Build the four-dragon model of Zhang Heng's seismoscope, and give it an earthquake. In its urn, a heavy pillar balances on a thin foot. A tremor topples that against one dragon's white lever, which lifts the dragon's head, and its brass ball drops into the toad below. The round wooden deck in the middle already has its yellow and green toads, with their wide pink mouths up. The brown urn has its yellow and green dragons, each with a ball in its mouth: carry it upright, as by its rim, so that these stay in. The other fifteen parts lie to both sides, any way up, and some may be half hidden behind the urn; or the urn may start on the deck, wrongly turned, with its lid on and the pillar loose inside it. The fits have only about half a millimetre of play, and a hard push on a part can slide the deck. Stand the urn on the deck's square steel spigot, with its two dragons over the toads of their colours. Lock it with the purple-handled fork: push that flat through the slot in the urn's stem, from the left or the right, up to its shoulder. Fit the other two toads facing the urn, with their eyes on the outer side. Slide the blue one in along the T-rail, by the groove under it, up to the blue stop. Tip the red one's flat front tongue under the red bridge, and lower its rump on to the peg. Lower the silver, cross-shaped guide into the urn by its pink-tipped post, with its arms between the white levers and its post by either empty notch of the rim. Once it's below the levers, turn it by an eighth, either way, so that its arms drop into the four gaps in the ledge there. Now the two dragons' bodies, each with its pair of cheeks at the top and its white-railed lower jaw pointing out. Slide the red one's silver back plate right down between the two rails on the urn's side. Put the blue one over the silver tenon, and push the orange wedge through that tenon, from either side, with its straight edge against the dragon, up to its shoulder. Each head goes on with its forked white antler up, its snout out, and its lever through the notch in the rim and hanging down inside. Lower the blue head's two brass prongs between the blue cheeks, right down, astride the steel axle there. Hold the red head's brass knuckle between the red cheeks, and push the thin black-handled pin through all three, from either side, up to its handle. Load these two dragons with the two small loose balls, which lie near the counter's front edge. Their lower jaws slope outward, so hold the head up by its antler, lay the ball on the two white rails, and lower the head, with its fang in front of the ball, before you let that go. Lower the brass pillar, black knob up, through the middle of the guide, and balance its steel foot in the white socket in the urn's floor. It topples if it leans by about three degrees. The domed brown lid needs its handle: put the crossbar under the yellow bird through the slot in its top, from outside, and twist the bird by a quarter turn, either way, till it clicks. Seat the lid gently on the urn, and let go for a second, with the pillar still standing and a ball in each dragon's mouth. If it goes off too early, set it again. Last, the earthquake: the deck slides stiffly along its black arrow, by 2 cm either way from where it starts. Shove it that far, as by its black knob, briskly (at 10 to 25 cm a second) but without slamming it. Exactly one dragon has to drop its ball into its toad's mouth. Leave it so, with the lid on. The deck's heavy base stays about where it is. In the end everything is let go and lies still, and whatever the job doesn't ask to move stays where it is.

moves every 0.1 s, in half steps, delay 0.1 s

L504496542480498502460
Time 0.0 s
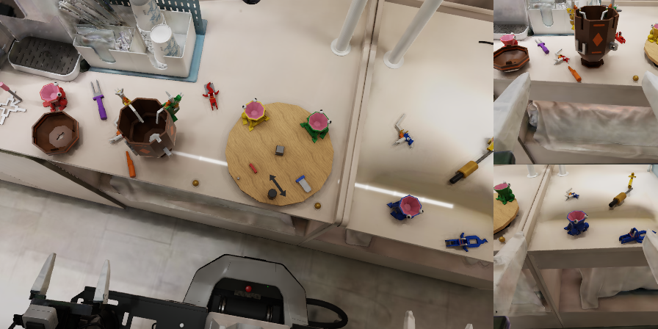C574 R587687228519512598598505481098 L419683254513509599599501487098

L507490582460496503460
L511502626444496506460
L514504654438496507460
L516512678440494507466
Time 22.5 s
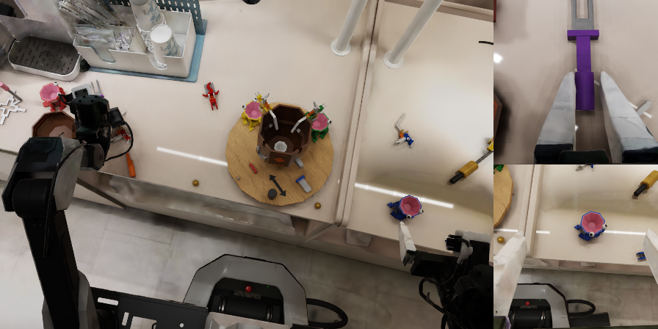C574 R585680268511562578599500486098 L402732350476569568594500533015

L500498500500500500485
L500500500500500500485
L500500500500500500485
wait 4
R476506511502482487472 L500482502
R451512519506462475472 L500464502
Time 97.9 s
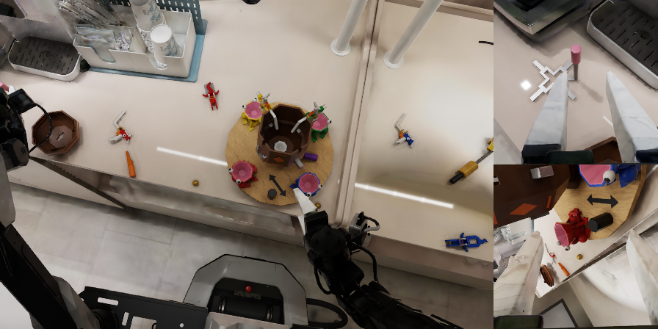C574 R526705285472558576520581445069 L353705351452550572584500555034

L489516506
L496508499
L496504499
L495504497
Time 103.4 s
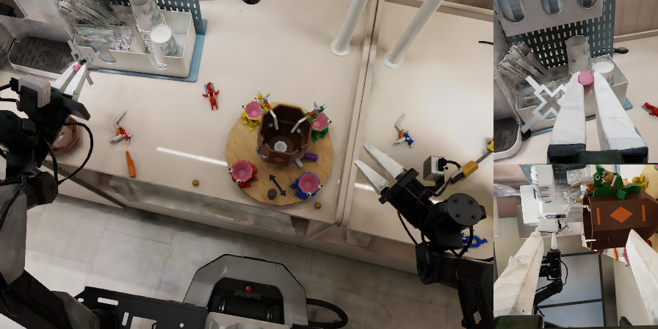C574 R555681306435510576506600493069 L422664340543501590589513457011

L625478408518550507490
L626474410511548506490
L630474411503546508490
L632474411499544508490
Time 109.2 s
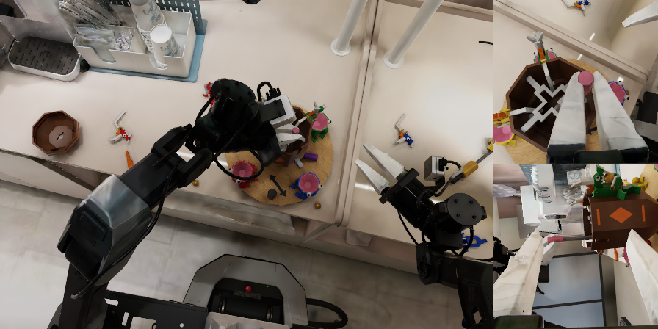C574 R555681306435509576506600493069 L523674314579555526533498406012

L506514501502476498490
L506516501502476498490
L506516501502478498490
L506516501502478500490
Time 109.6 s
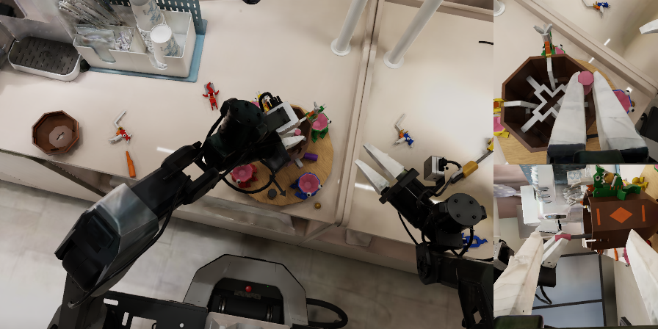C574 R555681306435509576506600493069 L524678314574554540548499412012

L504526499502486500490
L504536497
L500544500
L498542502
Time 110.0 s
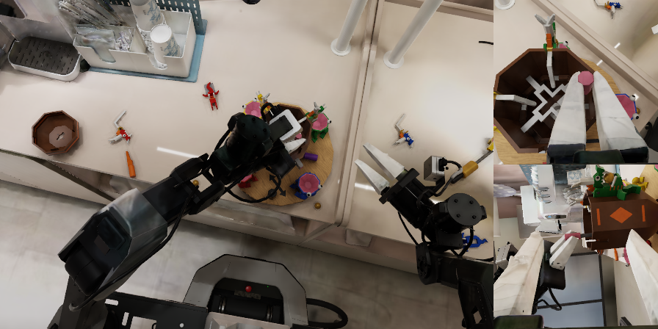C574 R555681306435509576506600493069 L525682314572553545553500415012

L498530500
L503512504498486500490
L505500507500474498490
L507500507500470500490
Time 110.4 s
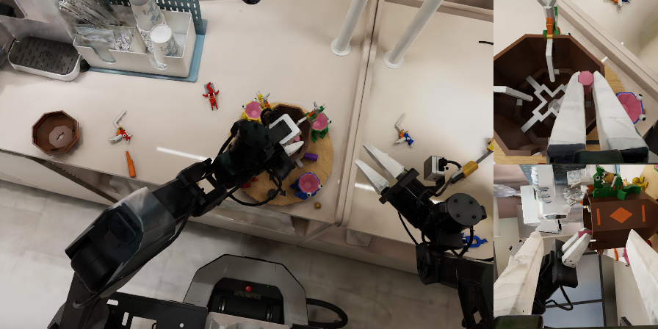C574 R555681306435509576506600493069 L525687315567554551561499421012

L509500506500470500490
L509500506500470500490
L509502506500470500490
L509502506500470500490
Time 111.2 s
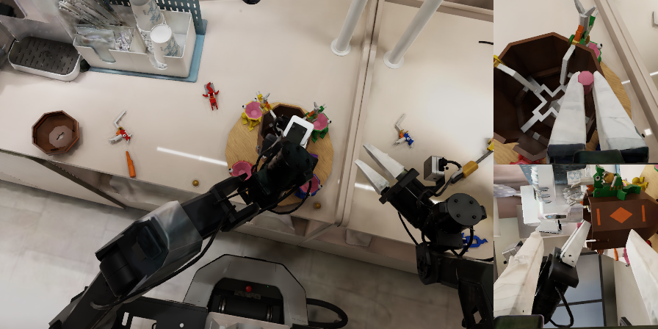C574 R555681306435509576506600493069 L527686318538553575590499456012

L508500509500468500490
L506500509500470500490
L506502509500472502490
L505502505500484502490
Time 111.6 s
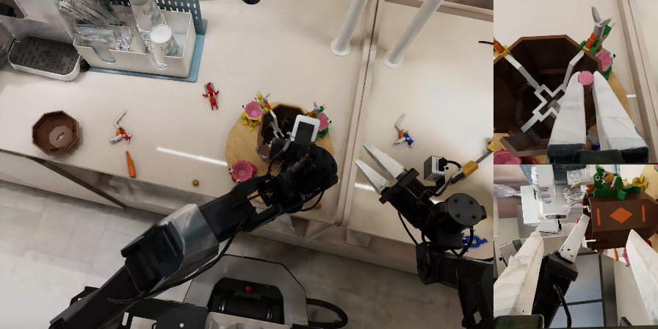C574 R555681306435509576506600493069 L527686320520553582597499477012

L504502501
hold
hold
hold
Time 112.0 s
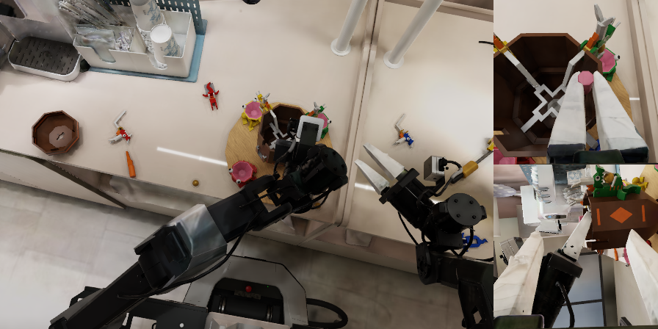C574 R555681306435509576506600493069 L528688320518554582598500479012

hold
L500504500
L498508502500500498490
L498506502
L498504502
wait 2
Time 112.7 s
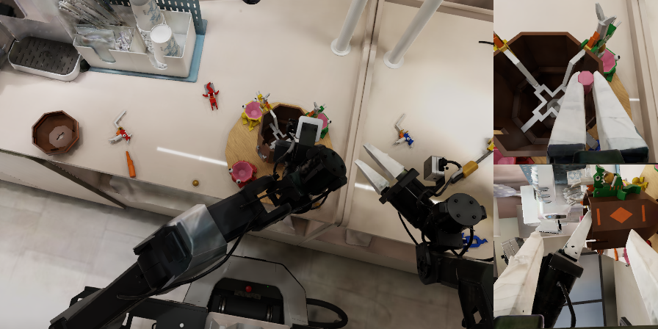C574 R555681306435509576506600493069 L527688320518554582598499479012

hold
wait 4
L500500500500500500514
L500500500500500500511
L500500500500500500509
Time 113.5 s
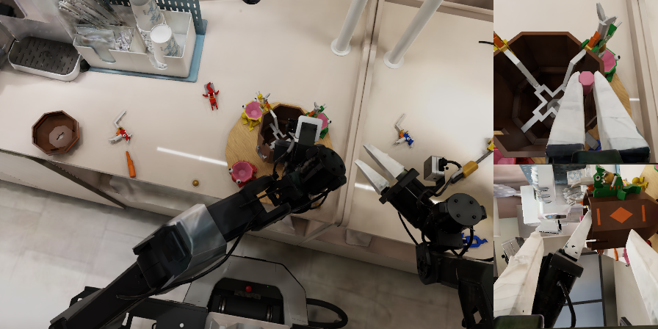C574 R555681306435509576506600493069 L527688321518554583598499479021

L503500495
L503500495
L503500495
R516502479502504475500 L499484474
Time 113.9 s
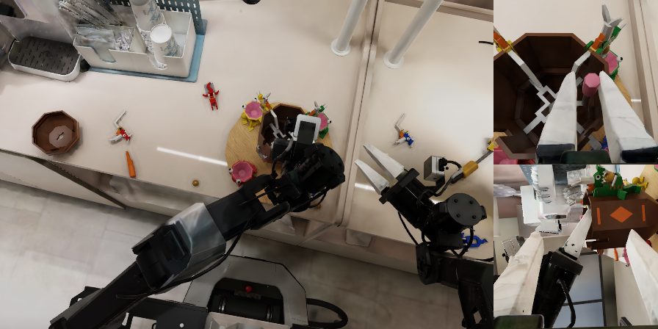C574 R555681306435509576506600493069 L527688321518554583598499479021

R533502455501506451500 L493468452
R549490434502510433500 L482458457506506519500
R556488427502510422500 L469456477511508539500
R555490421500508421500 L452464503511512561523
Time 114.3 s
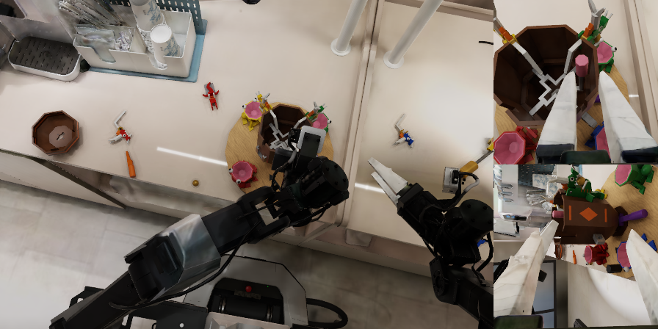C574 R563683295450535579549587493069 L524682314515553583596512475022

R553488421498506421500 L445466512510516575523
R555486423498504421500 L443474521502520577513
R553484423498504421500 L440482529494522576500
R549486426496502421500 L434494539487528574500
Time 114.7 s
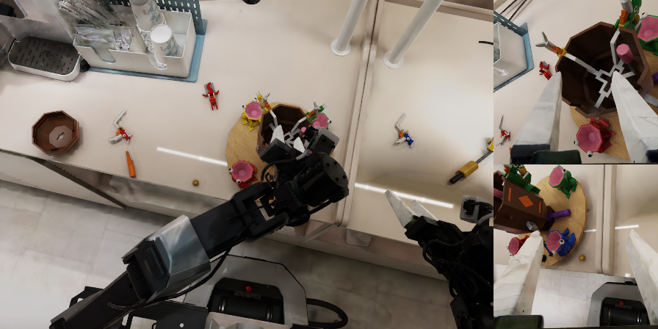C574 R578683280483558580589545486069 L515676316500555583570560461044

R540486428494498424500 L433498543482534568500
R526486442495496442500 L427500546481542560500
R514488457496496458500 L426502550479548555500
R502496477498496478500 L422518549481554550500
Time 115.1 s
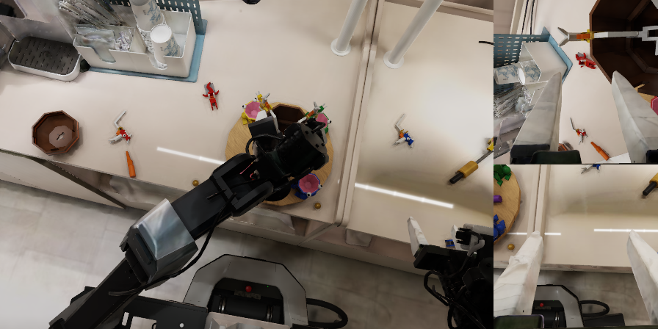C574 R587680269512561578599502483069 L504678323499566575518574435044

R490502492499494494500 L423528549484558546500
R487502498 L420548543486560547500
R489502498 L422562541488560547500
R489502498 L428576540491558548500
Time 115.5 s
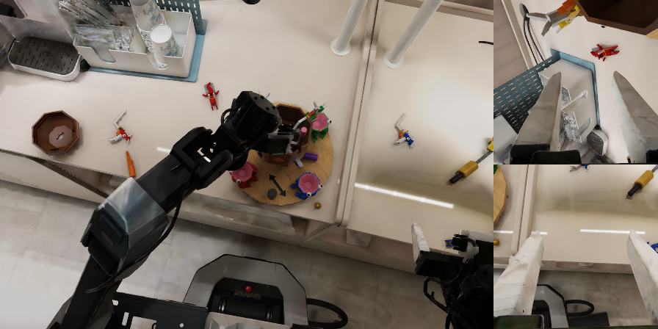C574 R588680268513562578599499484069 L493686331509575566462564433044

R489500498 L433582543495558550500
R490500500 L443584545499558551500
R494500501 L445588547502556555500
L454592547505554558500
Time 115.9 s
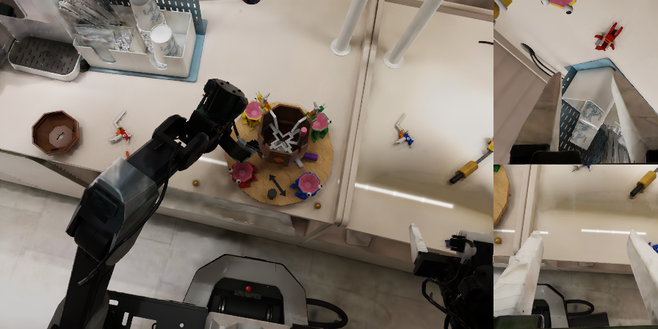C574 R586680268512561578599499485069 L484701339510578562417541462044

L458592550507554558500
L464584545507548552500
L462578539507540548500
L472562534506524531500
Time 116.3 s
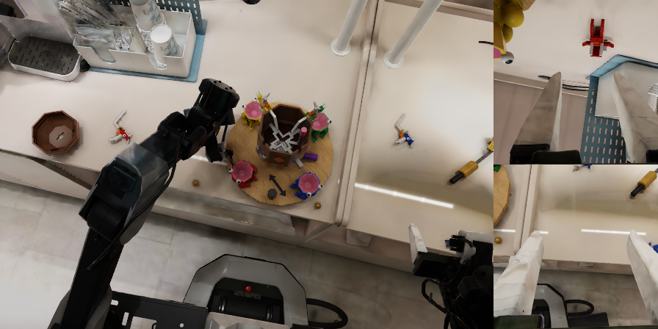C574 R586680268512561578599499486069 L479716347505577564400507499044

L482552534503510516500
L488530521501502508500
L490512512
L491500506
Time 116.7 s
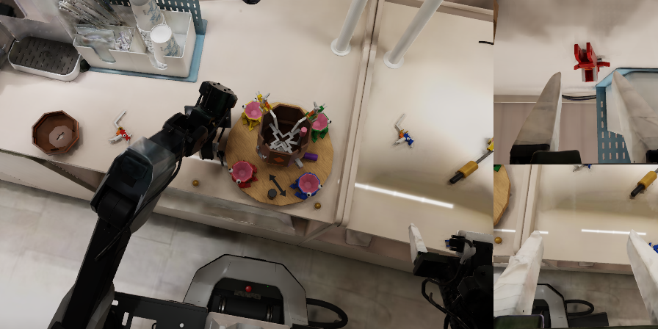C574 R586680268512561578599499486069 L477725350502577563400500504044

L493494505
L491496506
L491496506
L493496505
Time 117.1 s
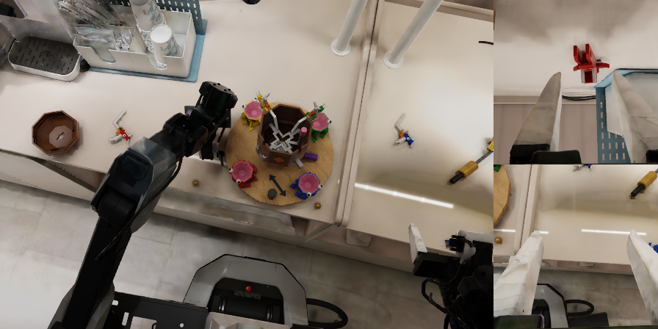C574 R586680268512561578599499486069 L477724350502577564400499504044

L494496503
hold
hold
hold
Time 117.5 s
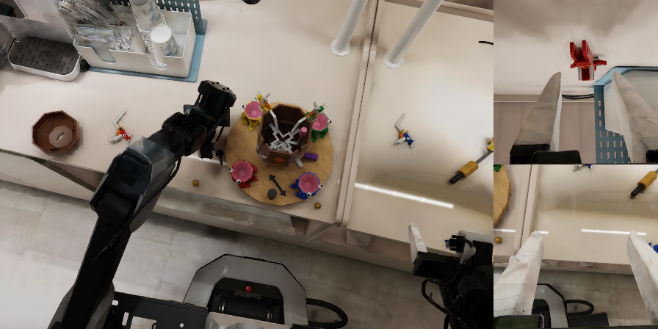C574 R586680268512561578599499486069 L476724351502577564400499504044

hold
L503518514
L503536528
L501542528
L499544518
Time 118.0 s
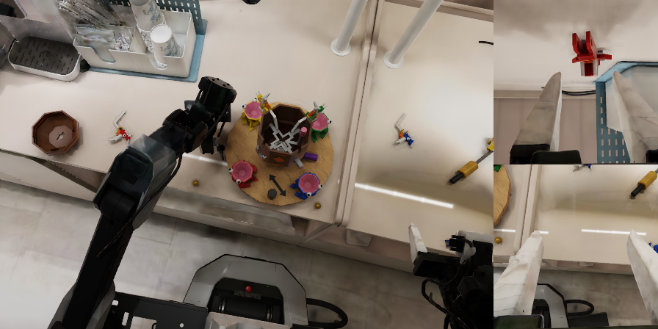C574 R586680268512561578599499486069 L477726355502575566400499503044

L501532516
L503528518
L500520510
L500516500
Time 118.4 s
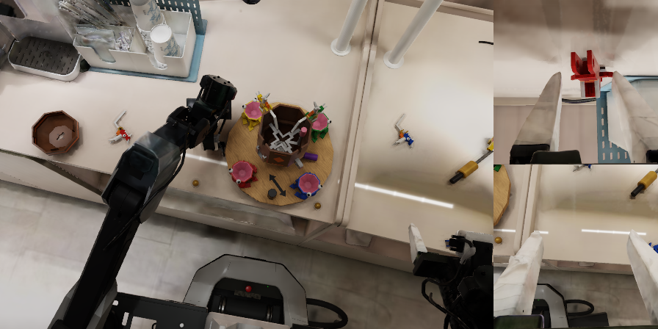C574 R586680268512561578599499486069 L477730359502575566400499503044

L499508496
L502506498
L502506498
L501506496
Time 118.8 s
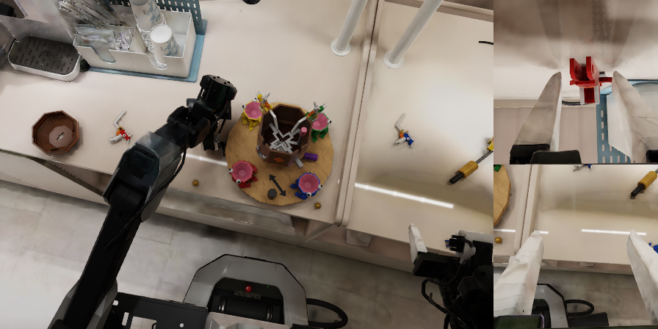C574 R586680268512561578599499486069 L477731358502576566400499503044

L499506496
L500504498
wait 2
L500502498
L500502498
hold
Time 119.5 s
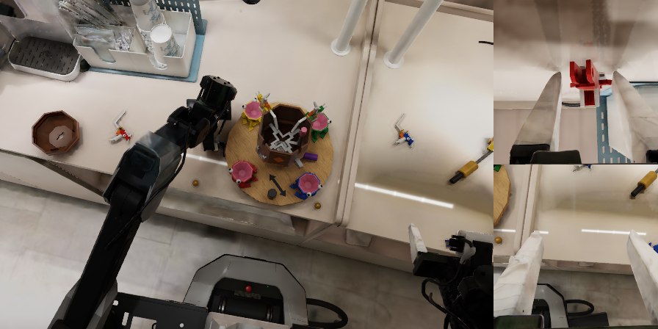C574 R586680268512561578599499486070 L477732358501576565400499503044

hold
hold
hold
L500500500500500498460
L500500500500500500460
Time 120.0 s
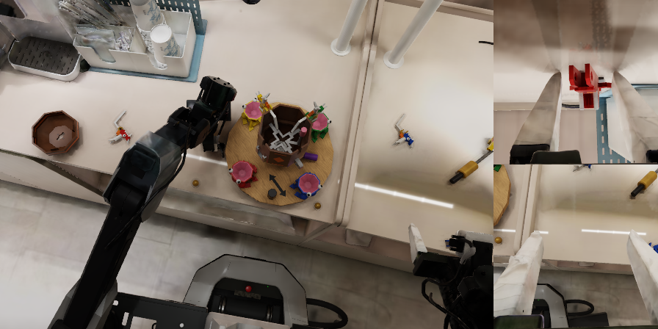C574 R586680268512561578599499486070 L477732358502576565400499504031

L498500500500500500469
L498498500500500500485
L498498500500500500485
L498500500500500500485
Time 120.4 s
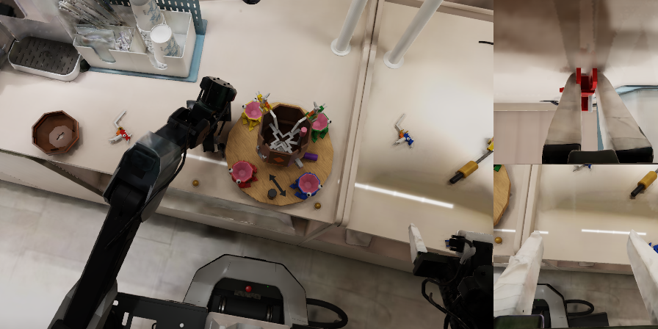C574 R586680268512561578599499486070 L477732358502576564400499504016

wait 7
R472500505507480484500 L502484500
R447498510515460471500 L502468500
R421504510519446460500 L506456497499496494490
R411506512522440453500 L511450494500492488490
R401508512524436451500 L519452470490474467490
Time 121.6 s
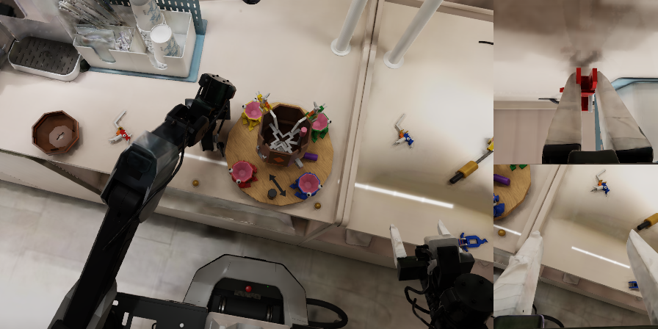C574 R573678271498548588594471518070 L477727357502577563400502501016

R400512510522436453500 L523456449481458451490
R400514510522436453500 L529450438478454447490
R402512510524438451500 L531448433476452445490
R400512510526440451500 L530446431473452444490
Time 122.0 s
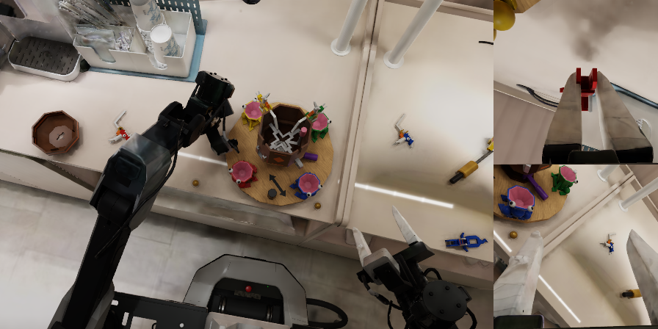C574 R553679274473537589561435545070 L481719346513584553414536464016

R398512510528440452500 L528444432473452444490
R400516510530440452500 L527442434471452444490
R400518510530440452500 L529442434471452444490
R403516512531442456500 L530438440470452445490
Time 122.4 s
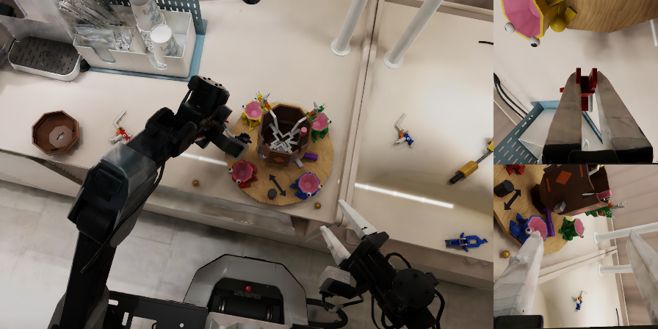C574 R533681275449533579512411545070 L485709334530585543454552428016

R403510514533444457500 L532436439470452447490
R425510512526456467500 L532434443468452449490
R441508509518466476500 L536434441466454447490
R470504505510484488500 L537432445466452447490
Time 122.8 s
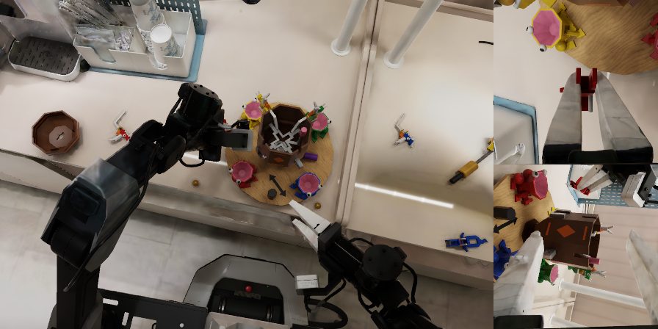C574 R518683276433534566477406524070 L491698323547580536504539408016

R489500504 L537432446466452449490
L542432452469454451490
L547434457471454452490
L543450468479466463490
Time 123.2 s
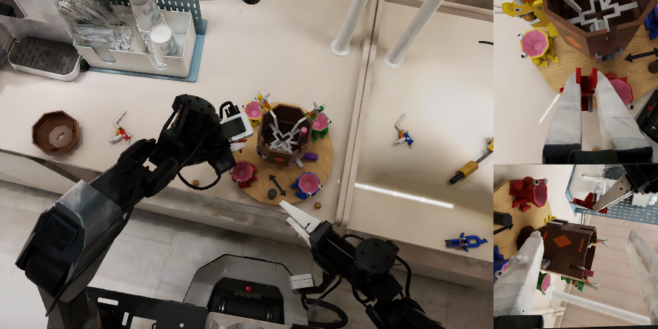C574 R516683277432534565475406523070 L498686314560570538547507412016

L536466477487478474490
L530498495494490487490
L527520505
L518518507
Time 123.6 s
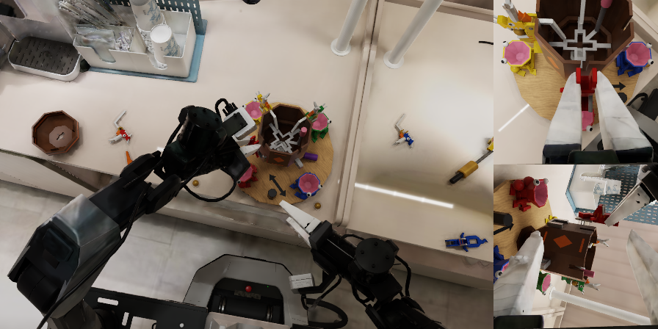C574 R516683277432534565475406523070 L503682312565564541556496417015

L510516500
L506502499
L506496499
L506496499
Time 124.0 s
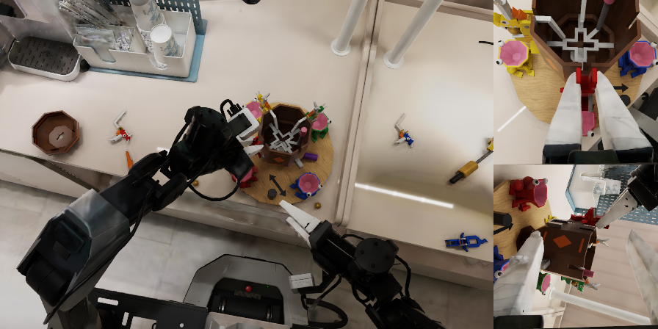C574 R516683277432534565475406523070 L503686313564566539556496417015

L506496499
L506498499
L502498500
hold
hold
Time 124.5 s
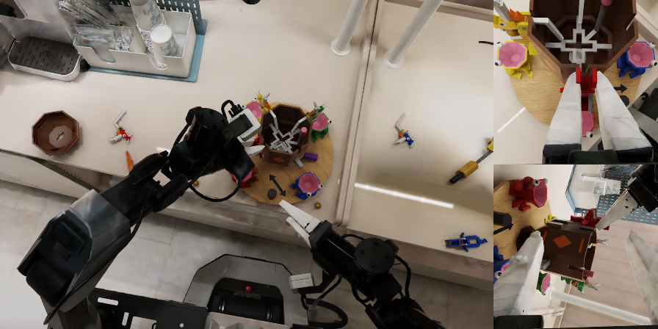C574 R516683277432534565475406523070 L504686312564566539555496417015

hold
L502494500502500498490
L504486499505498495490
L502488500505498495490
L499494496
hold
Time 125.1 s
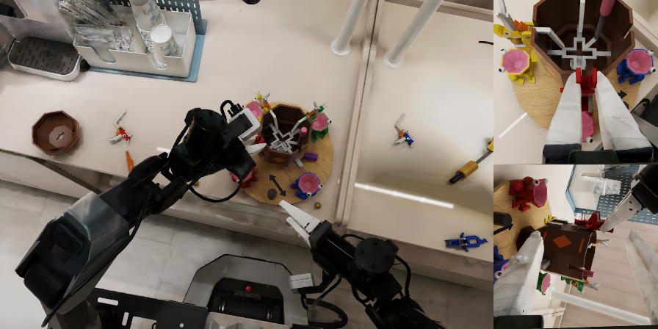C574 R516683277432534565475406523070 L505684313566563542556497417015

hold
hold
hold
L502504502
L505510503500502502490
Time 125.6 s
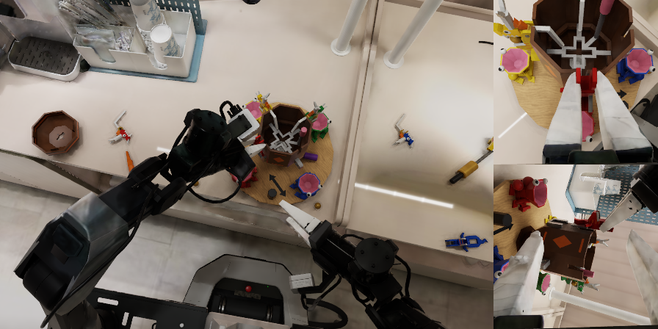C574 R516683277432534565475406523070 L505683313566562542556497417015

L507516505
L507520503
L504520501
L502514500
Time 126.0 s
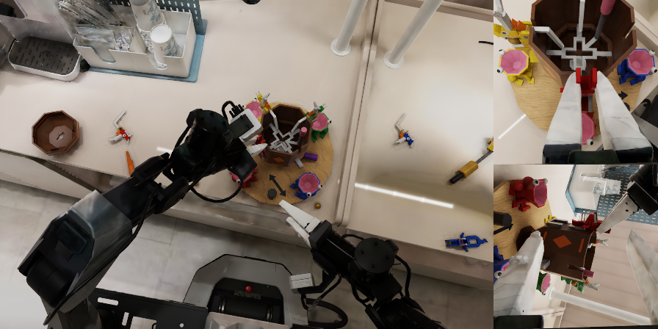C574 R516683277432534565475406523070 L506685313566562542556497417015

L500510500
L500506500
L500506500
L500506500
L500506500
L500504500
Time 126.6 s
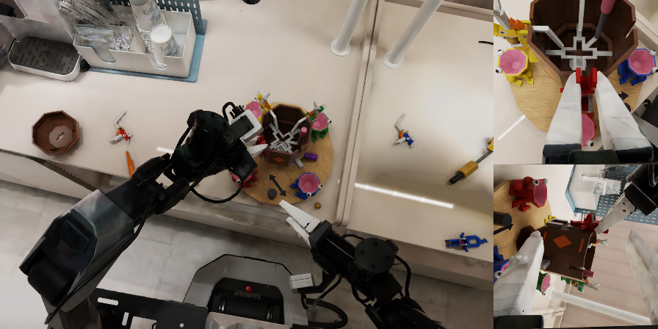C574 R516683277432534565475406523070 L506686313566563542556497417015

hold
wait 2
L500506500
L500510500
L500514500
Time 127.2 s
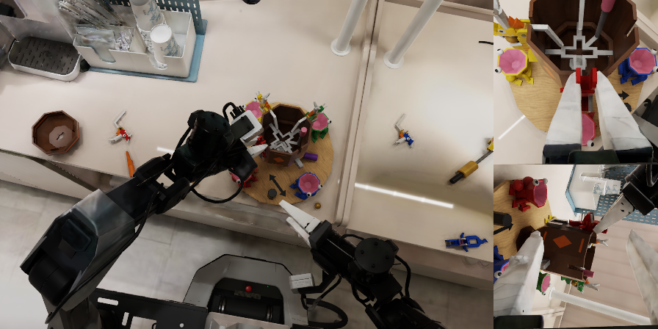C574 R516683277432534565475406523070 L506687313566563542555497417015

L500516500
L500510500
L500506500
hold
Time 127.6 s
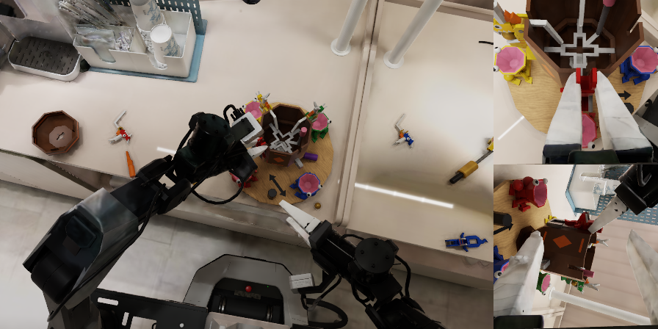C574 R516683277432534565475406523070 L506689313566563542555497417015

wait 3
L500508500
L500516500
L500522500
L500520500
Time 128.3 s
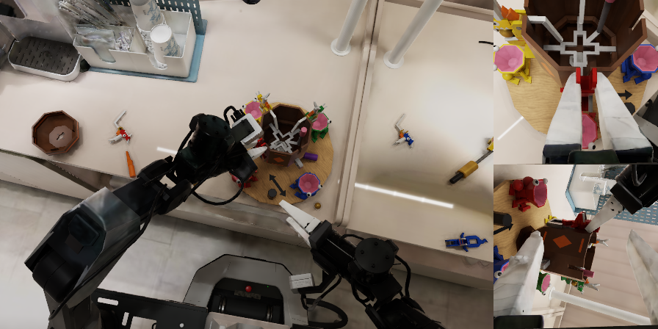C574 R516683277432534565475406523070 L506691313566563542555497417015

L500516500
L500514500
L500514500
L500514500
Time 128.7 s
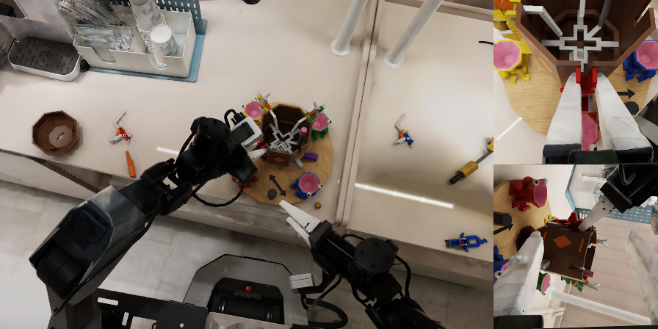C574 R516683277432534565475406523070 L506694313566563542555497417015

L500510500
L500504500
L500504500
L500504500
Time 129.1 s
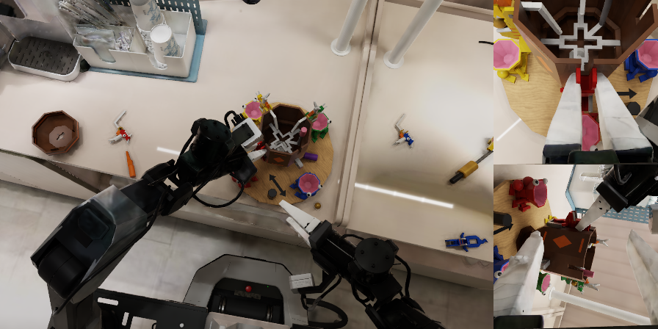C574 R516683277432534565475406523070 L506695313566562542555497417015

L500504500
L500504500
L500504500
L500504500
L500504500
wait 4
L500504500498498502514
L500504500498498502511
L500502498500500502509
L500490498
L500488500
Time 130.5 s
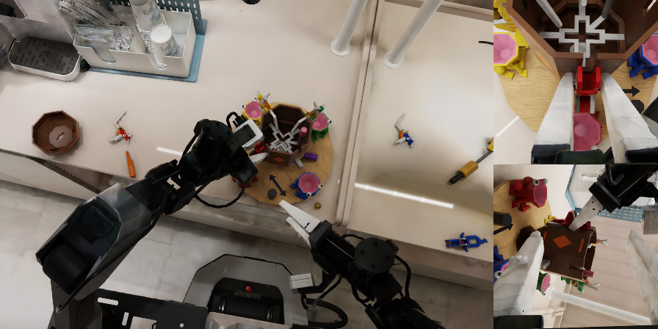C574 R516683277432534565475406523070 L506697313564564541556497417026

L500488500
R544518498490514488468 L481470487502500498500
R589534496481528475468 L463452476501502496500
R630544490473540464479 L420450476502486498514
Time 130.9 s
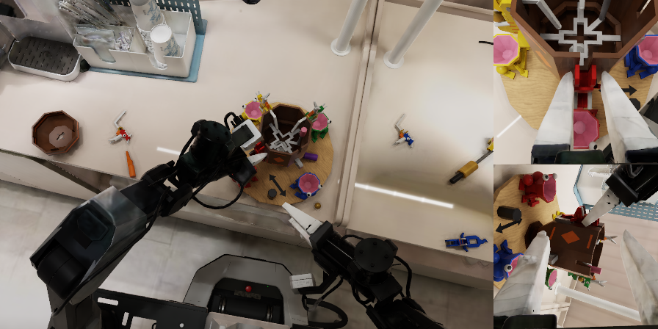C574 R522688275440545566468411532042 L504692311566563541555497416026

R653548494472548458500 L385464484500470500514
R659552489467550455500 L356474482500460502508
R656554488465550455500 L346472479500458502500
R656552488465548455500 L339472477502456502500
